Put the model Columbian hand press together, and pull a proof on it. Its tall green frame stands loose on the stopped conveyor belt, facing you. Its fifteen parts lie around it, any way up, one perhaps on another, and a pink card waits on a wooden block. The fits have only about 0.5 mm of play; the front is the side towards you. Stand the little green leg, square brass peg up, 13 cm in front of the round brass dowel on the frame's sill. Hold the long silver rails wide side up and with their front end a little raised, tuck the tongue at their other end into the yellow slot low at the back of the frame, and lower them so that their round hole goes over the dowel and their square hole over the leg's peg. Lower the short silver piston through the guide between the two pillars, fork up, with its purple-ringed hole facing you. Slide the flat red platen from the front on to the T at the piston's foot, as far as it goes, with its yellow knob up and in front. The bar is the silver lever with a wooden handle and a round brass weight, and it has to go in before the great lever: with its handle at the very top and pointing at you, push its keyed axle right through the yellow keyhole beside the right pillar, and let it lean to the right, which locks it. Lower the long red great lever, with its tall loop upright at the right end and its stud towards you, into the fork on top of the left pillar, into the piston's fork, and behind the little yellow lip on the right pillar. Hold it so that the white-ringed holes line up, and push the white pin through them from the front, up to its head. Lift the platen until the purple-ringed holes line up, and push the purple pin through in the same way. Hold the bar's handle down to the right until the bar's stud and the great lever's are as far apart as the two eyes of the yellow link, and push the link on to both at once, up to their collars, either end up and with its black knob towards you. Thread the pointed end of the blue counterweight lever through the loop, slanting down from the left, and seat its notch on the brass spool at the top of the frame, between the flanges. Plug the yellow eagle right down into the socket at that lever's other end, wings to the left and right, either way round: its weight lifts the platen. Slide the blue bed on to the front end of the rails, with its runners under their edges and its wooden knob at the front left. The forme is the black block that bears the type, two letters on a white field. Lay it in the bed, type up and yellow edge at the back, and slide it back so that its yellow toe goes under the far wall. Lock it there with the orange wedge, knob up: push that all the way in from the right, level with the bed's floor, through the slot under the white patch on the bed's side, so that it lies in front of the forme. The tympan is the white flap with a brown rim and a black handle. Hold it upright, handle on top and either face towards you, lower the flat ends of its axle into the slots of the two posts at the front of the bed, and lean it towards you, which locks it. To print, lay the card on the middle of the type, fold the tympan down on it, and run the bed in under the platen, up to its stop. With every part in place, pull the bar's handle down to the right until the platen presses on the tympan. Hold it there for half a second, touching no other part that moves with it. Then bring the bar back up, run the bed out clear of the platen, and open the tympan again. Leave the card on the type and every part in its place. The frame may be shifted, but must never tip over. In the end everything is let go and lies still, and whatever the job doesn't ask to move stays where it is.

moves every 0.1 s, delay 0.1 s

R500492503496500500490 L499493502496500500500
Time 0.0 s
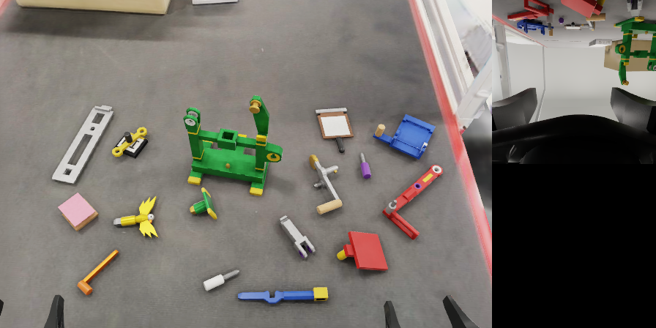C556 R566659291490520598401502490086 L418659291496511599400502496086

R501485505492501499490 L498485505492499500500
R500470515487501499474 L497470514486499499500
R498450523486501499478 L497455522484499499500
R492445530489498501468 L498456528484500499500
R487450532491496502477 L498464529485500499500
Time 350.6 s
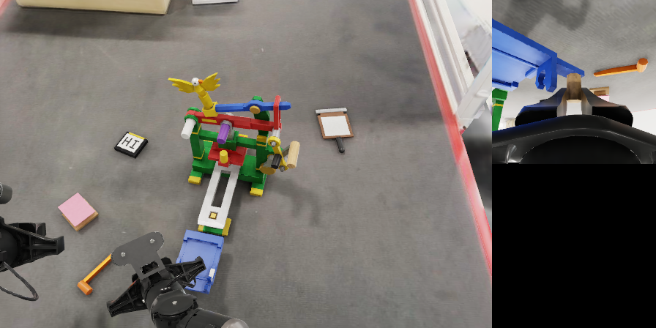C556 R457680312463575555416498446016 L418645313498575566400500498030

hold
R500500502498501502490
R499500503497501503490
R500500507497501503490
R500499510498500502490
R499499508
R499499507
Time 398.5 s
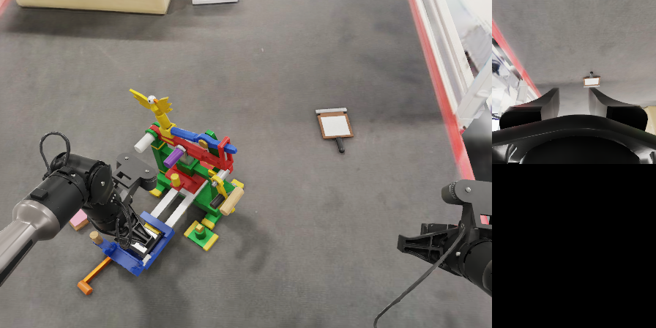C556 R573644313501579561400499504033 L445676326501599511416495555038

L500500500500500500494
L500500500500500500495
L500500500500500500495
hold
hold
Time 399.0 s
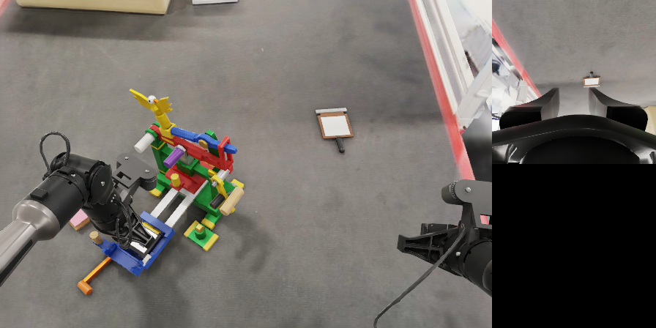C556 R573644313501579561400499504033 L445676326501599511416495555028

hold
R489501506502496502500 L491497500502500497500
R479502512504492503500 L483495501503499493500
R467504516505488505500 L476490500507500491505
R461507517504486506500 L474487499510501490505
R460509516504487506500 L476486498511502490500
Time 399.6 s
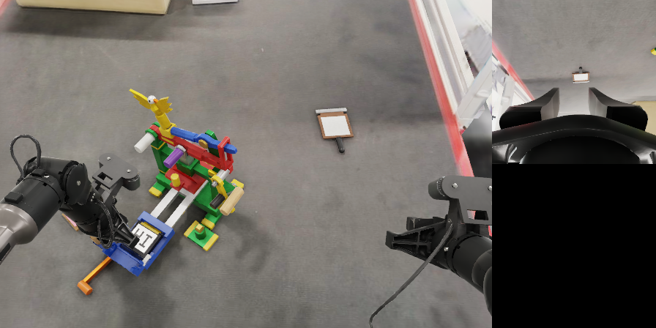C556 R567645317493577564400495495033 L438675325507599513416499554031

R459509514504487506500 L480489498512501490500
R458509513504488506500 L484492499512501490500
R459508511504488506500 L488494500512501491500
R459508510504489506500 L490497502513500492500
R458509508505489506500 L492500503514499492500
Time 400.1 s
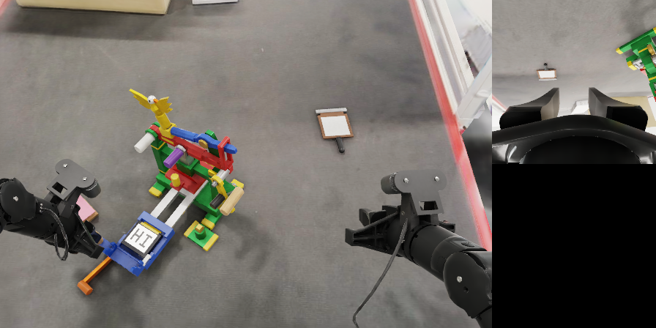C556 R548649324474572564404487475033 L428672323521594527417502556032

R460508507504491506500 L493501504514498492500
R460510505504492506500 L496505505513497493500
R460511504504492505500 L497508505513496494500
R462511502504493505500 L498510506512496495500
R464514500504494504500 L499506507509496496500
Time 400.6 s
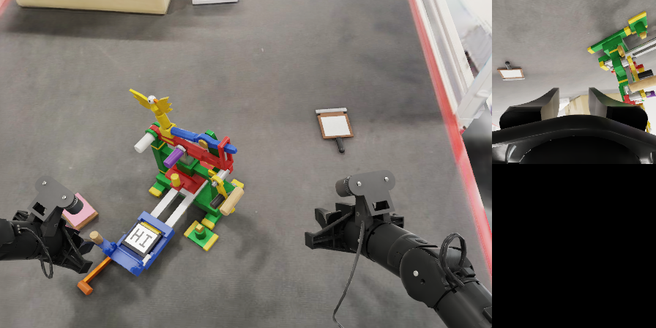C556 R533654326462568563409482463033 L426675321527588540417500555032

R464516499504495503500 L500500508506497497500
R467516498504495502500 L500497507503497497500
R470520495503496500500 L500497506502497498500
R472523493503497499500 L501498506502498498500
R475525492503498498500 L501498506502498498500
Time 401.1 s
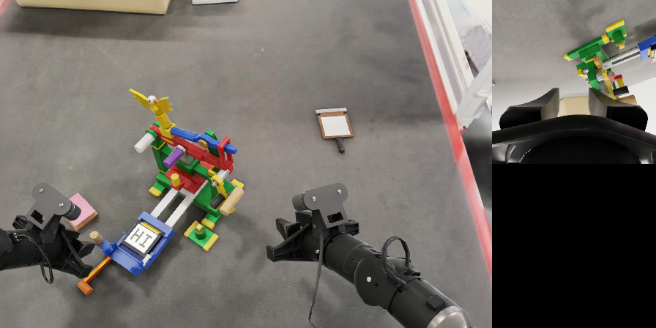C556 R516664326455566561413482455033 L426677322528585545416499555032

R471521495505500497505 L501498505501498498500
R467516498507502498505 L500499503
R476508501507503498500 L500500502
R474502504508506499500 L500500502
R468496507510507501500
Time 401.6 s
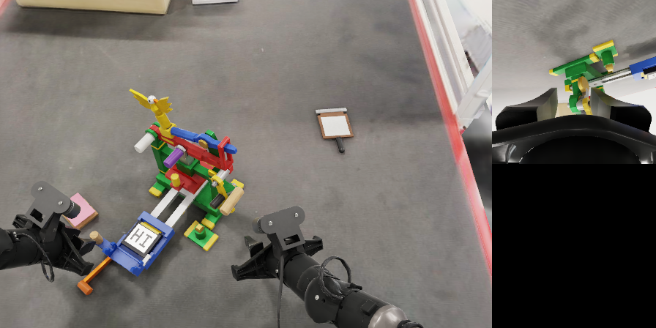C556 R505675324459565564411487456038 L426676322528584546416499554032

R468493507510507502500
R467495502509508502500
R465497500509510502500
R463497498510510502500
R475492498508506502500
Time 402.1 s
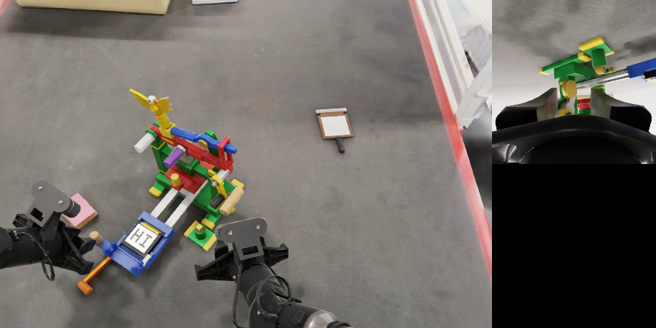C556 R491680326469559574406492467038 L426676323528584546416499554032

R482493494507504501500
R486494493506504501500
R485494491506504501500
R488490493505501501500
R490488495505501502500
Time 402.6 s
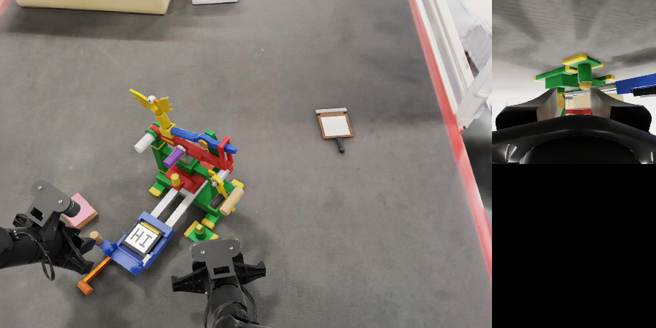C556 R484686323478557579403496476038 L426676323528584546415500553032

R491486497505501502500
R490486497505500502500
R490486496504499502500
R490485497505499502500
R491485497505499502500
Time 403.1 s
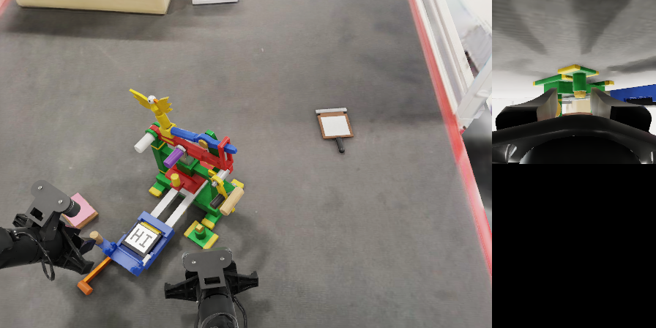C556 R482689321482556581402497480038 L426676323528584546415500553032

R490484497505500502500
R491483498504499502500
R493481499504498502500
R495479501504497502500
R495479502504497502500
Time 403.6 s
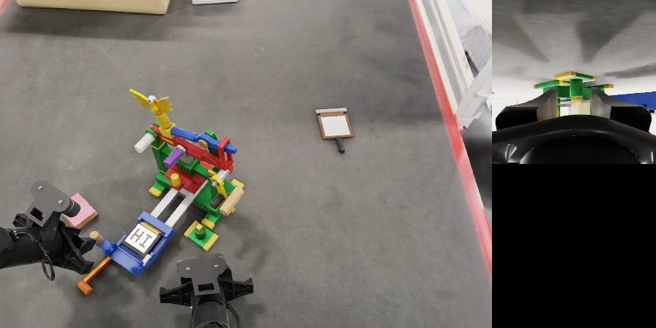C556 R480691319485556582402498483038 L426676323528584546415500553032

R495479502504497502500
R495478502505497502500
R495480501504497502500
R496483501503498502500
R497490500
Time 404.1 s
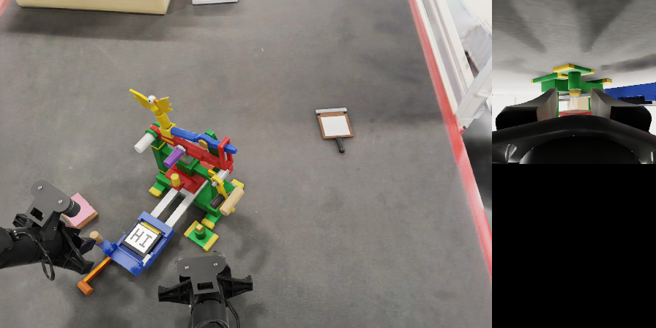C556 R480688320483554583402498481038 L426676323528584546415500553032

R499496500
hold
hold
hold
hold
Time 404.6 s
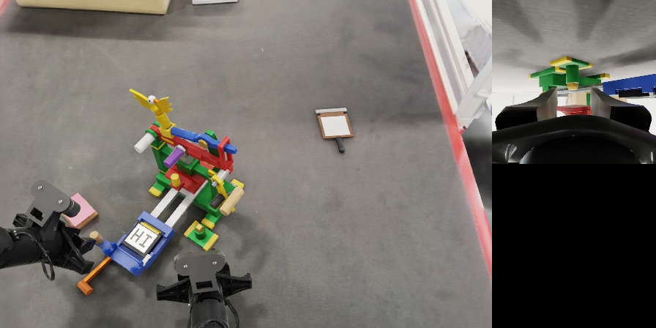C556 R479686320482553583402497480038 L426676323528584546415500553032

L504506500499501500500
L508512499498502499500
L508515502
L509516503
L508515503
L506511501
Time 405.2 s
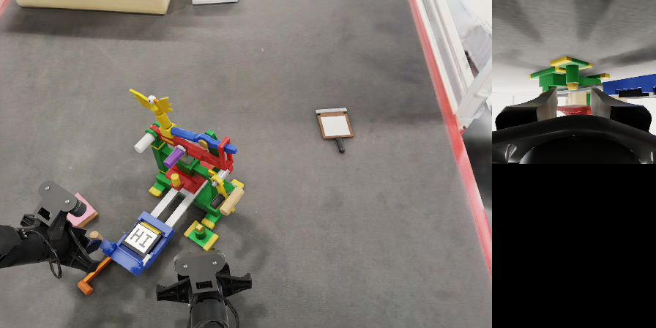C556 R479686320482553583402497480038 L428680324529585545415501553032

L504508501
L503507502501501500500
L503507504
L503507505501501501500
L503507504
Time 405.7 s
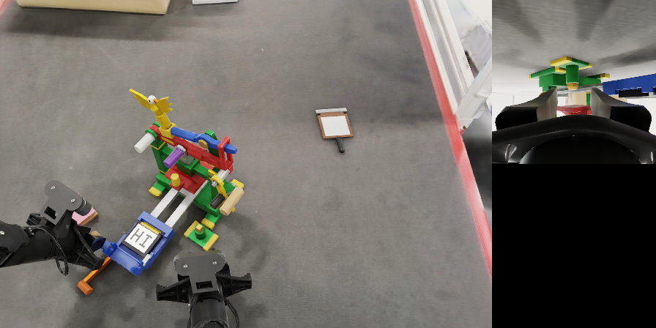C556 R479686320482553583402497480038 L428683327529584546415501552032

L503504502
L502501500
L502499499
L503499499
L503499499
L502499499
L502499499
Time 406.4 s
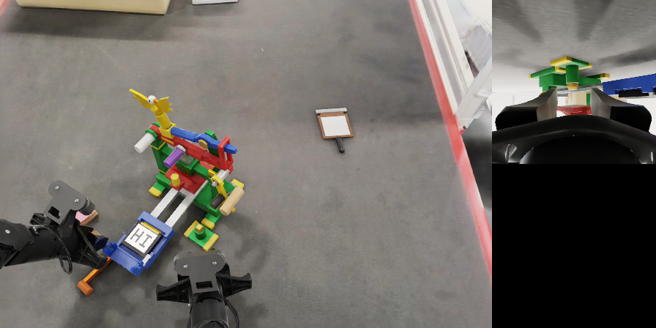C556 R479686320482553583402497480038 L428684328529584545415501553032

hold
hold
hold
hold
L500500499501499500468
L500500499501499500468
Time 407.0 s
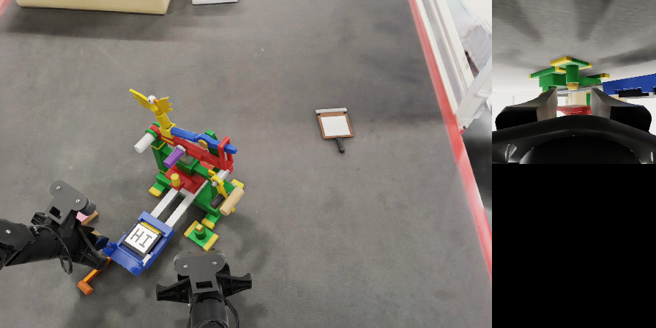C556 R479686320482553583402497480038 L429684328529584545416500553024

L500500499500500500483
L500500500500500500485
L500500500500500500485
L500500500500500500485
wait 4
R498509502498500500500
R496518504496501500500
R496524508495502499500
R496527512495503498500
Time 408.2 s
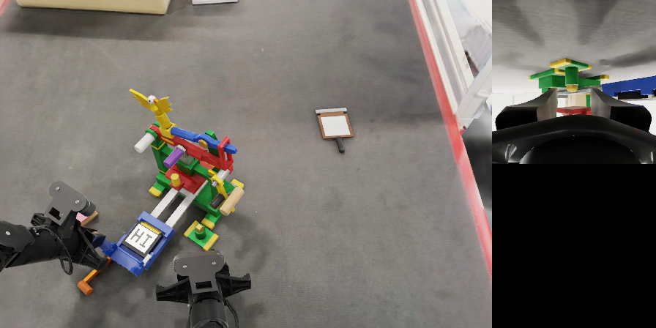C556 R479688320482553583402497480038 L429684327529584546415500553015

R496521517497502499500
R495515521
R495511522
R494509522
R495507516
